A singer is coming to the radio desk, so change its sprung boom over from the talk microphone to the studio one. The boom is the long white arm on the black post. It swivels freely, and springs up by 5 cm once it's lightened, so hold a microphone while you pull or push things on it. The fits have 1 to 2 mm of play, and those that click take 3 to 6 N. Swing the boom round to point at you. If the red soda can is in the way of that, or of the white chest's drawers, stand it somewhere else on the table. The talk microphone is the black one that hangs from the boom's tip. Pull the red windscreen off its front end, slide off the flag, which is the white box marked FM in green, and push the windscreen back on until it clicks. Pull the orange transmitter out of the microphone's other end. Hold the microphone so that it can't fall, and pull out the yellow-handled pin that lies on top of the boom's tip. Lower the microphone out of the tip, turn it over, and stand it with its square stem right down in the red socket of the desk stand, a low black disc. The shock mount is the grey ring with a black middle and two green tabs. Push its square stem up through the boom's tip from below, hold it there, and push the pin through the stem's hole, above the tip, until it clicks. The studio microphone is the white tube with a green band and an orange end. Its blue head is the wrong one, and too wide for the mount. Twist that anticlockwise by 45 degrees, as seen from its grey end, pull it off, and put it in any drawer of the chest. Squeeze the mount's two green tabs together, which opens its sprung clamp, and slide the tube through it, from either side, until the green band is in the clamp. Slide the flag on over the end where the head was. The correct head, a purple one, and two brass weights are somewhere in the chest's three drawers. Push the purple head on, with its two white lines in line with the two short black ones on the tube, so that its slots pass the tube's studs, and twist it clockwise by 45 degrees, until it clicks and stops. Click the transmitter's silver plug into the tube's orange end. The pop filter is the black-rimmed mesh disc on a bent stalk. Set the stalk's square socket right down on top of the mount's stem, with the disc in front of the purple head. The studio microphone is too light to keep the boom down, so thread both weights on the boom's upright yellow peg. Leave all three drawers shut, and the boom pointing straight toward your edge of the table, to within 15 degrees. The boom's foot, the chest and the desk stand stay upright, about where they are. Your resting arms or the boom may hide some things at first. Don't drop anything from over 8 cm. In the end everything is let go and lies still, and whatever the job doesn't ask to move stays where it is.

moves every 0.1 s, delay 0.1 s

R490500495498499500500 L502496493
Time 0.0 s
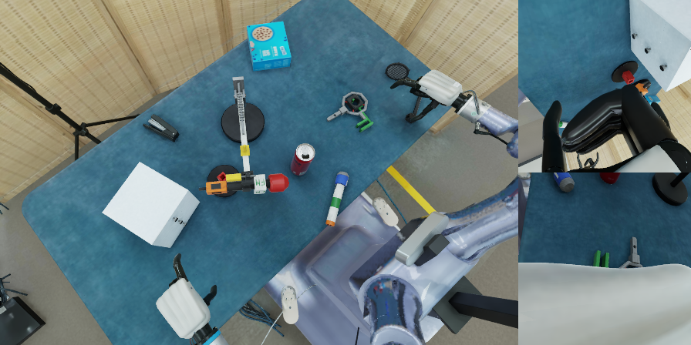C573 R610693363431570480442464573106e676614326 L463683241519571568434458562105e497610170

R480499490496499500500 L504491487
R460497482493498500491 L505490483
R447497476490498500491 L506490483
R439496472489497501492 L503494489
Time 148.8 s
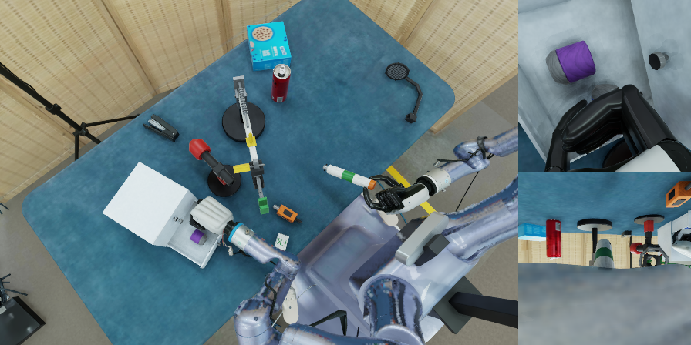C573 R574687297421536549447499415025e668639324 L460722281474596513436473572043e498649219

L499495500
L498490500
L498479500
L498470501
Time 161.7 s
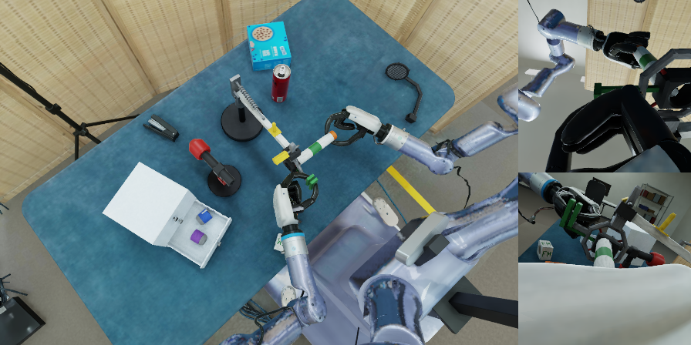C573 R551687332419507442444463574025e654645329 L536681298575475562439511579020e491640206

R511499507 L503500499
R511499508 L502500499
R511499508 L502500499
R510500507 L503500499
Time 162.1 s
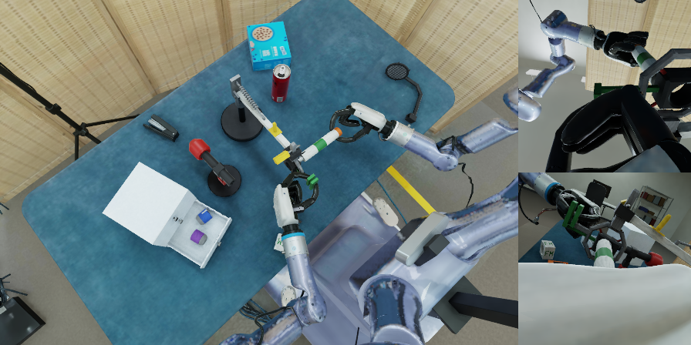C573 R555686335419507442444463574025e656643330 L536681298575476561439511579020e491640206

R506501504 L503500499
R503501501 L502500499
L502500499
L503500499
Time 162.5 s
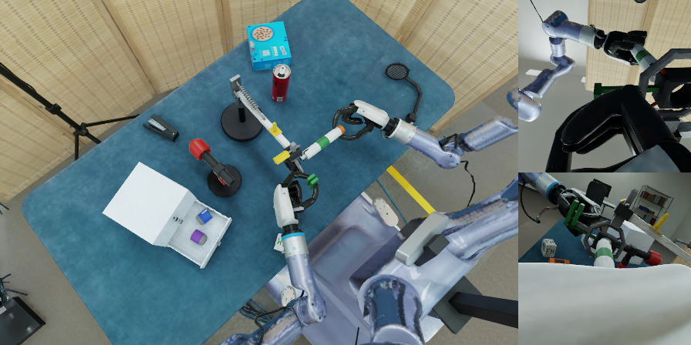C573 R557686336419507442444463574025e657642330 L536681298575476561439511579020e491640206

L503500499
L502500499
L502500499
L503500499
L503500499
L503500499
L503500499
L502500499
L502500500
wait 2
R497501501
R495502502499498501490
R492502500
R491502497
R490501495
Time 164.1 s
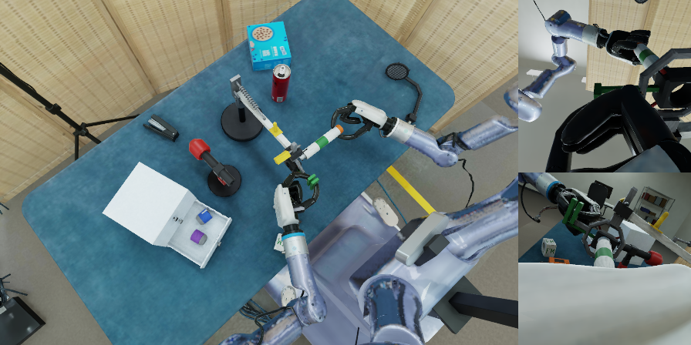C573 R555687336420506441443463573025e655643330 L536681298575476561440511579020e491640206

R491500495
R491499494
R490500493
R490500493
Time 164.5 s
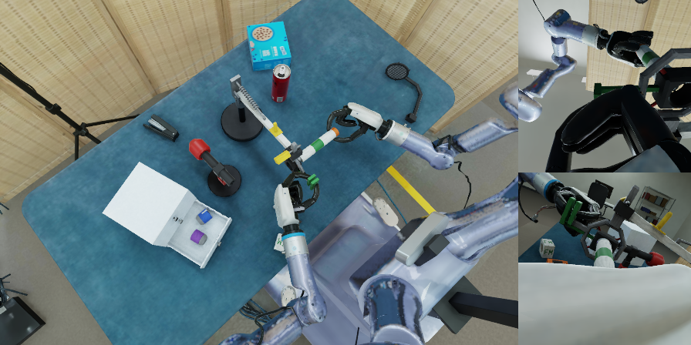C573 R552688334420507441443462573025e654644330 L536681298575476561440511579020e491640206

R491499493
R491499494
R491499493
R494499495
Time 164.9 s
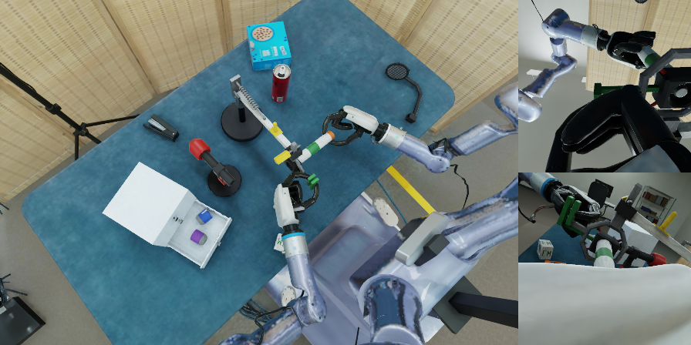C573 R549688332420507441443463573025e652646329 L536681298575476561440511579020e491640206

R497498498
R498498499
R498498499
R498498499
R498498499
R498498499
R499498500
R499499500
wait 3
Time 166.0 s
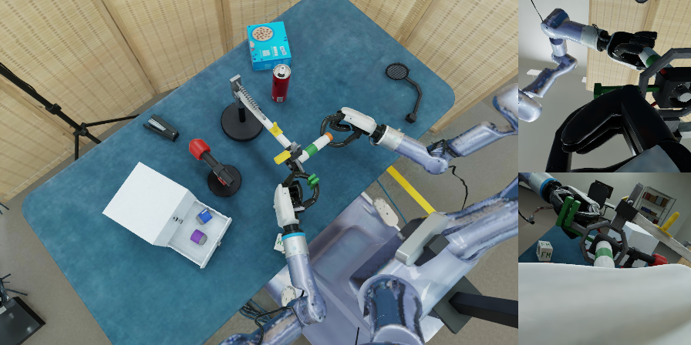C573 R548688331420506441443463573025e652647329 L536681298575476561440511579020e491640206

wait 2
R498499498
R497500496499501501490
R491500491
R486500488
R483500486
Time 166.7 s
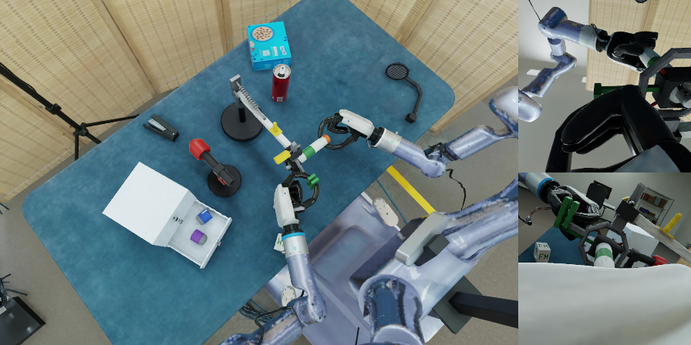C573 R545688328419506442444463574025e650649328 L536681298575476561440511579020e491640206

R482500486
R483500486
R484500487
R489500491
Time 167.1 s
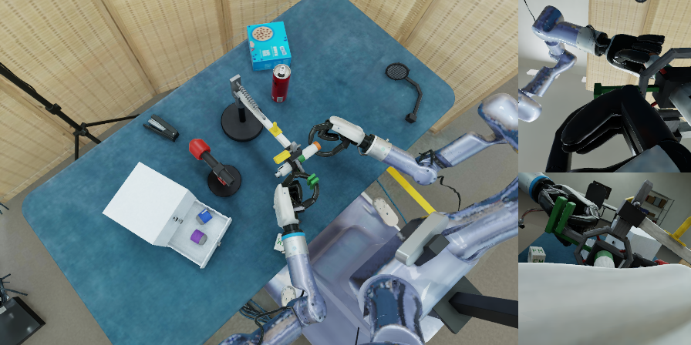C573 R538688323419506442444463574025e646653326 L536681298575476561440511579020e491640206

R493500494
R497500496
R499500498
hold
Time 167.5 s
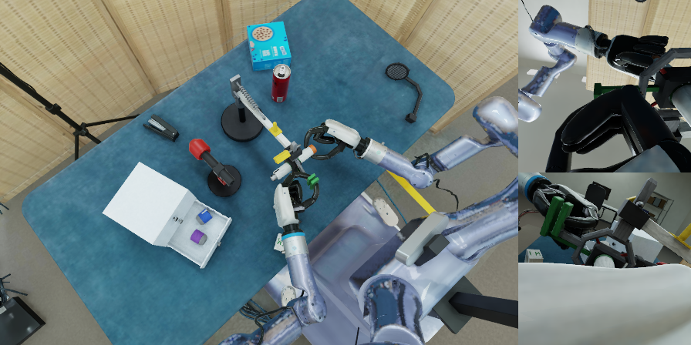C573 R536688322419505442444463574025e644654325 L536681298575476561440511579020e491640206

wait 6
L500500500
L499500500499500500540
L499500500499500500540
L498500500500500500524
L492497501501498501506
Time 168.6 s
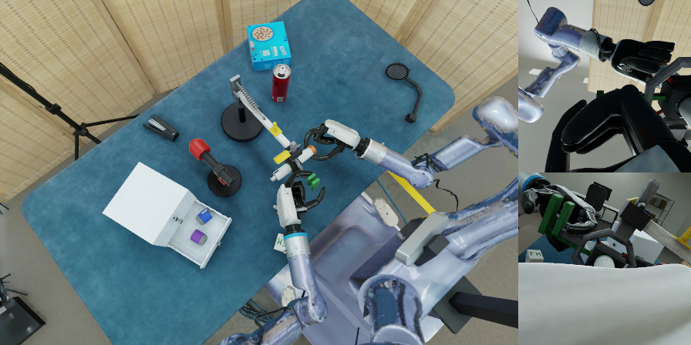C573 R536688321419505441444463574025e644654325 L538681298577476559442513580046e491639206

L488496500
L486496498
L478495491501499501500
L471494484501501502500
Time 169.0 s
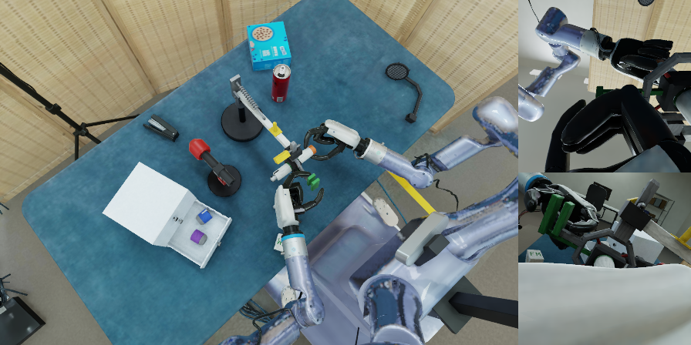C573 R536688321419505441444463574025e644654325 L535680295577476559443513581047e489634205

L467496478499508509507
L469497475498515514507
L470499475498519517508
L472502475499521519506
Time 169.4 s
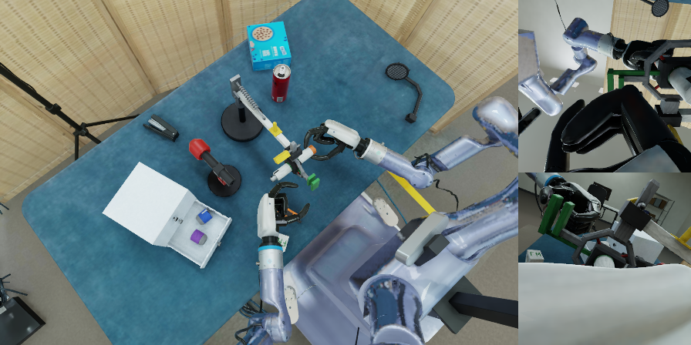C573 R536688321419505441444463574025e644654325 L525680285590489542458509590052e485620204

L475508476500522520508
L478511477501522519507
L482518479503521519508
L485523482504521520506
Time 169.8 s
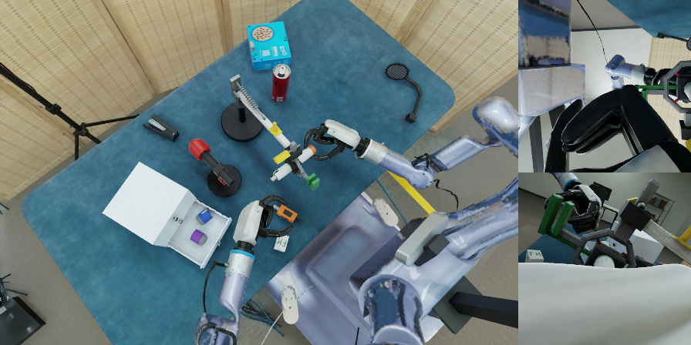C573 R536688321419505441444463574025e644654325 L516688274598517512488503599058e484613208

L491531484504520519505
L493536486505519520505
L496541486505517520500
L498543489505516520500
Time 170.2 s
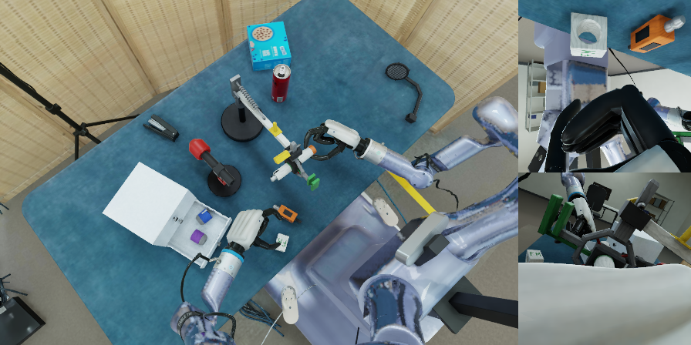C573 R536688321419505441444463574025e644654325 L513705266587547486516500599060e484619213

L500532493504512513500
L500521496502507508500
L500507501503503504500
L500499502
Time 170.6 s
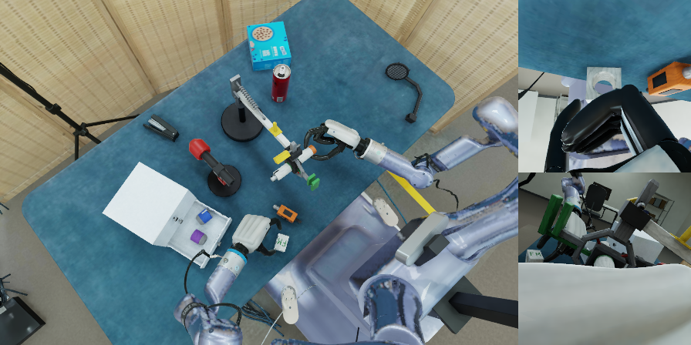C573 R536688321419505441444463574025e644654325 L513717263576560476529502596060e486625215

L499495504
L500494504
L501494504
L501494504
L500495504
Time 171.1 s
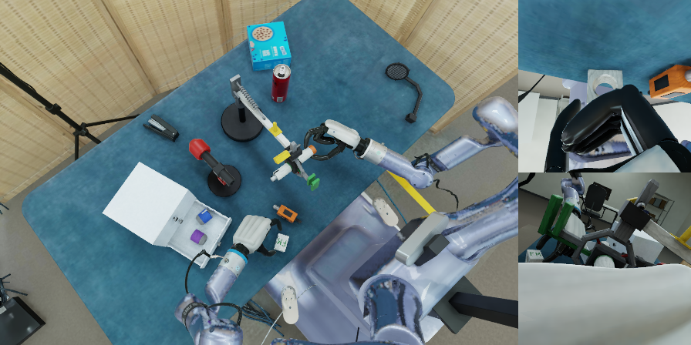C573 R536688321419505441444463574025e644654325 L513717263576560476529501596060e486625215

L499495504
L499495504
L500494504
L500494504
L500494504
L500494504
L502499503
L504504502
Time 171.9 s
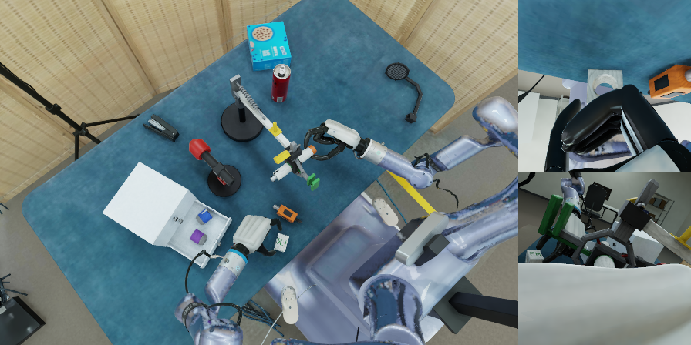C573 R536688321419505441444463574025e644654325 L513717263576561476529501596060e486626215

L508509501
L509512500
L507509501
L504505502
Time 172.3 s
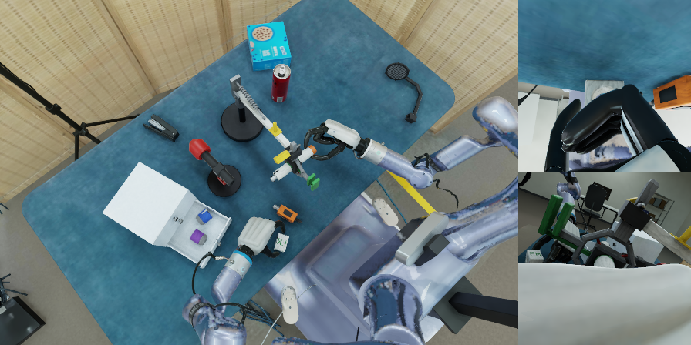C573 R536688321419505441444463574025e644654325 L517723262576560476529501596060e487630215

L501500504501499499460
L500497503501499499460
L499495504502499499461
L499496504502499499461
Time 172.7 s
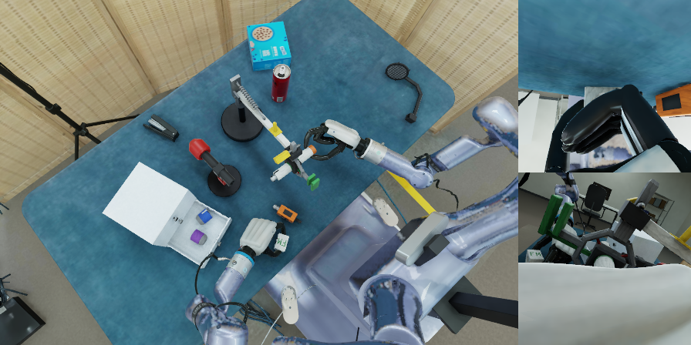C573 R536688321419505441444463574025e644654325 L517724262576560476529502596045e488632215

L499496504502499499461
L500495504
L500495504
L499495503
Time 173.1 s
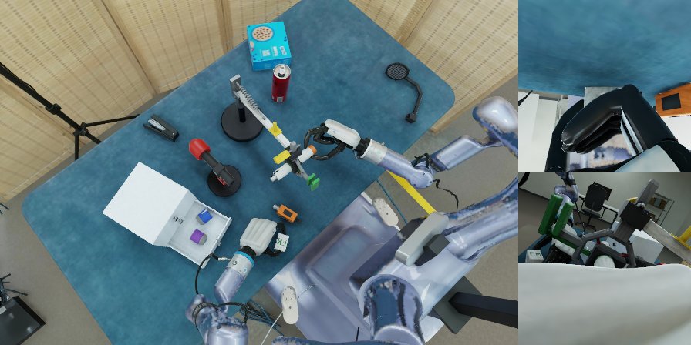C573 R536688321419505441444463574025e644654325 L518724262576560476529501596045e488632215

L498495503
L499495504
L499495504
L499495504
L498496504
L498496504
L500496503
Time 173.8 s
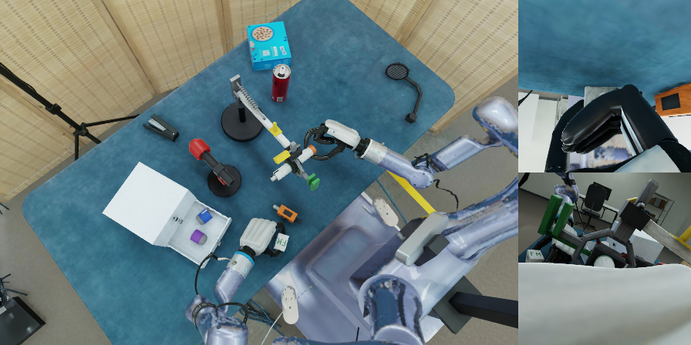C573 R536688321419505441444463574025e644654325 L517724262576561477529501596045e488632215

L501496502
L500496502
L499496503
L500496503
L500492503
L499488503
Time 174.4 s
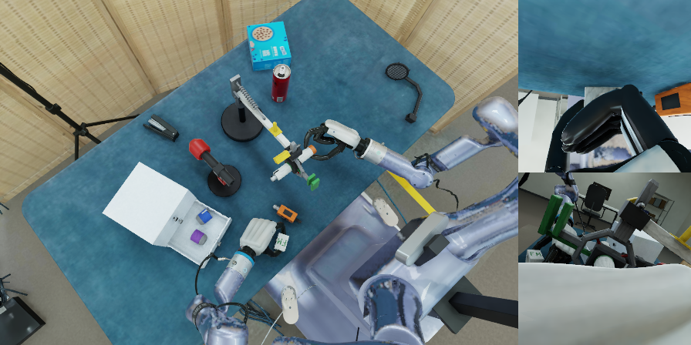C573 R536688321419505441444463574025e644654325 L518723262576560477528501596045e487630215

L497478506501497499490
L496470508502495500490
L491467520504487499490
L486468529505479499490
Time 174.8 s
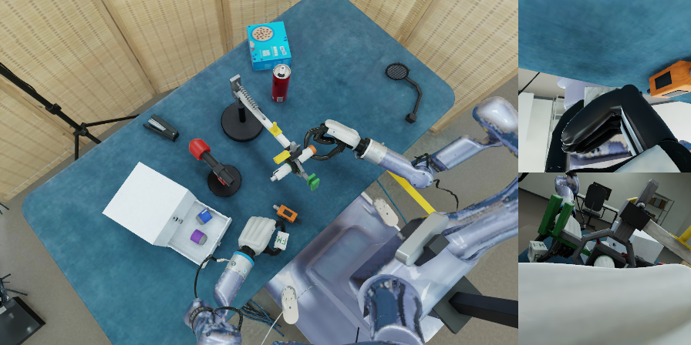C573 R536688321419505441444463574025e644654325 L516714265578561485520499598045e485622212

L482470534505474499490
L481471536505472498490
L480471537506471497490
L481471536506471497490
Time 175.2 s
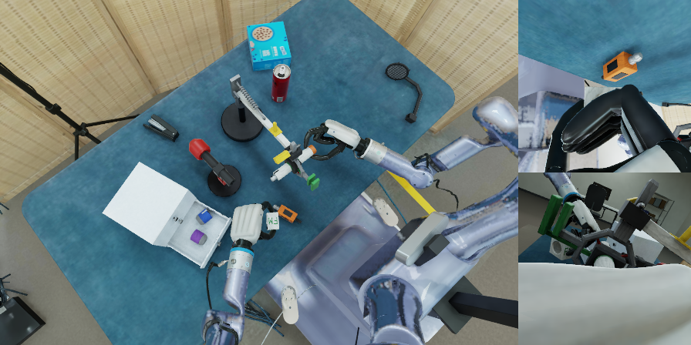C573 R536688321419505441444463574025e644654325 L508704279577561519482492598045e484616205

L481471536506471497490
L482471537507471497490
L491475534506477497490e502519500
L499479529505482496490e502520509
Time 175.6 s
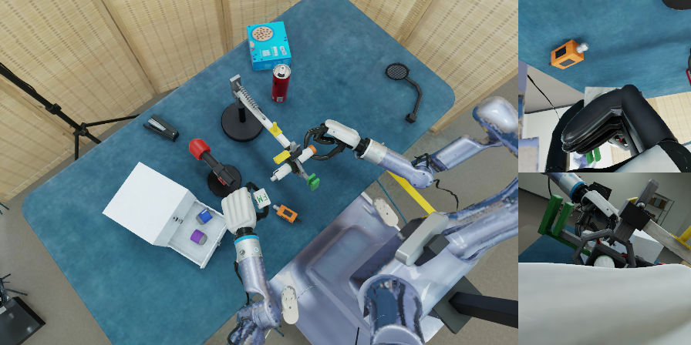C573 R536688321419505441444463574025e644654325 L502694293564559548449486585045e484619202

L502487519504490497490
L503493511502496498490
L499497505
L497496504
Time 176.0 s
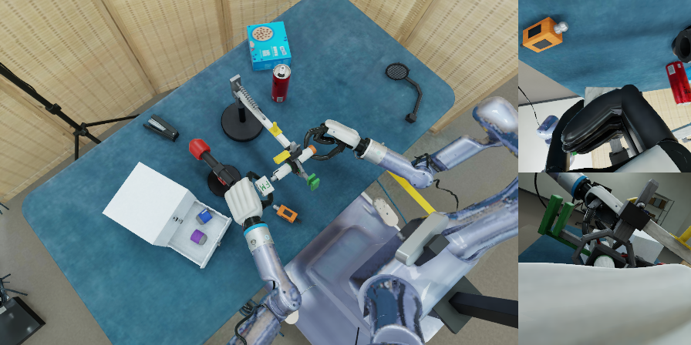C573 R536688321419505441444463574025e644654325 L505692298562556554442487581045e485623204

L496496502
L496496502
L495496502
L495496502
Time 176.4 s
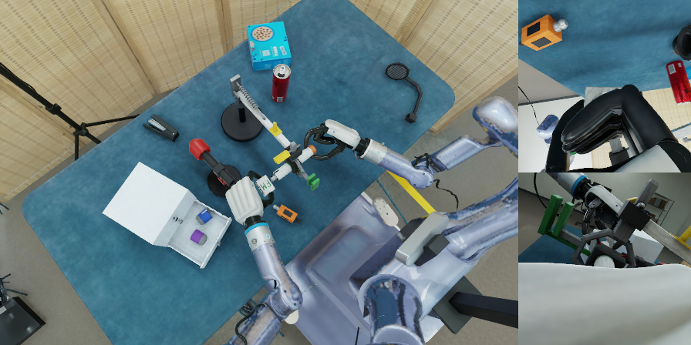C573 R536688321419505441444463574025e644654325 L505692298562556554442487580045e485623205

L495497502
L495497502
L495497502
L496496502
L496496502
L497498501
L497498501
L497498501
L497498501
L497498501
L497498501
L497498501
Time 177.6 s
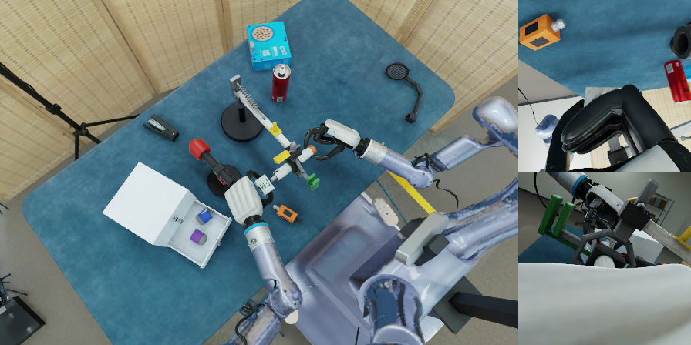C573 R536688321419505441444463574025e644654325 L504691298562556555441486580045e485623205

L498499501
hold
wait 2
L502499501499499501490
L504499501498498502490
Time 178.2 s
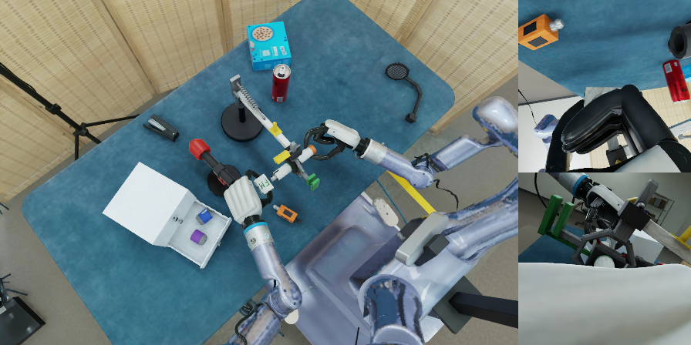C573 R536688321419505441444463574025e644654325 L503691298560557555441486579045e485623206

L508498503
L509499505
L509499506
L509499506
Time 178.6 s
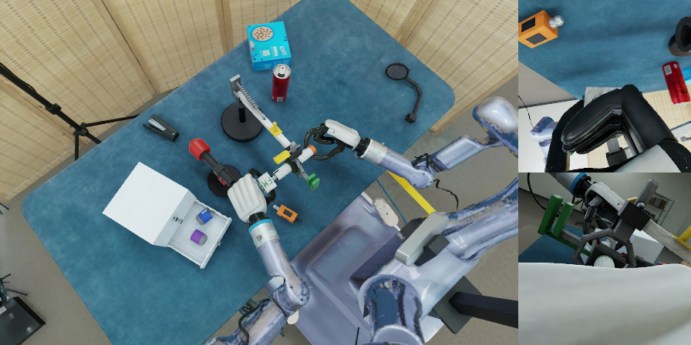C573 R536688321419505441444463574025e644654325 L507691300559558555440486579045e485625208

L508499506
L508499506
L508499506
L507499505
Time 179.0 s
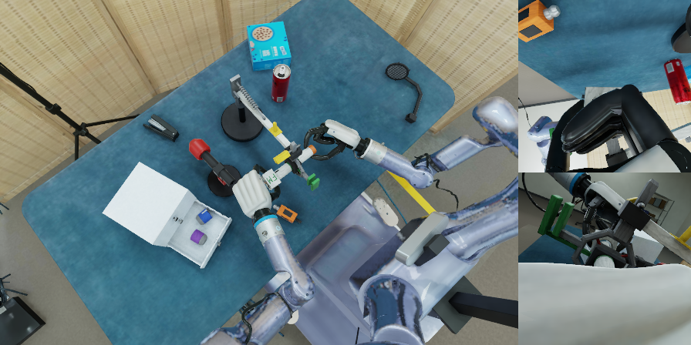C573 R536688321419505441444463574025e644654325 L509691302559558556440486579045e486626211

L504499502
L503499501
hold
hold
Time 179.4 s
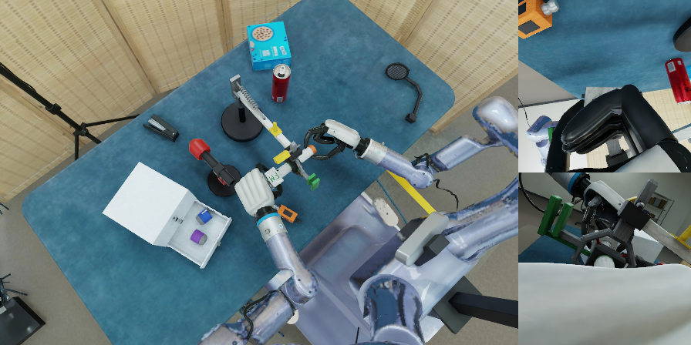C573 R536688322419505441444463574025e644654325 L510691303560558556440486579045e486628212

L503500502
L504500504500499501490
L509500507
L513499510
L515498511
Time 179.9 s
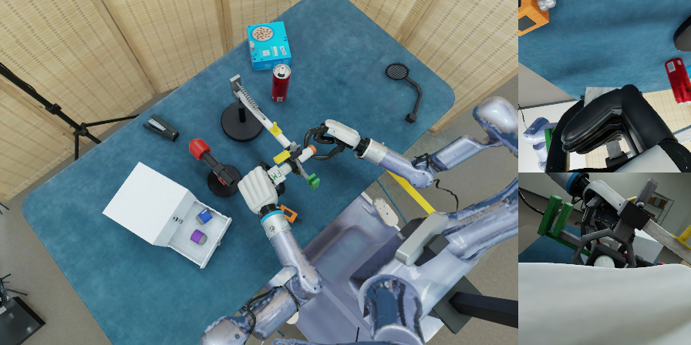C573 R536688322419505441444463574025e644654325 L514691305558559556439486578045e487630215

L513499510
L510499507
L506499504
L502499502
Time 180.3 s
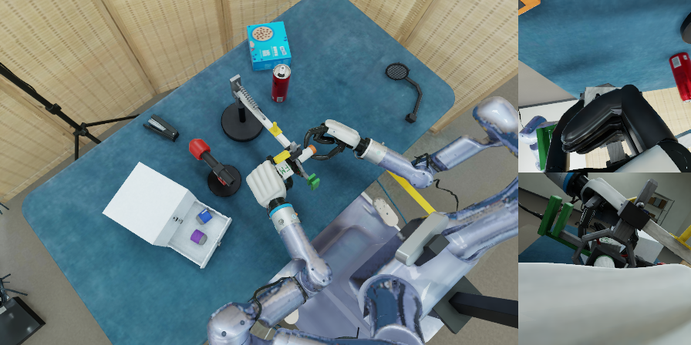C573 R536688321419505441444463574025e644654325 L518691308559559556439486578045e489633219

hold
hold
hold
L500500500500500500529
L500500500500500500529
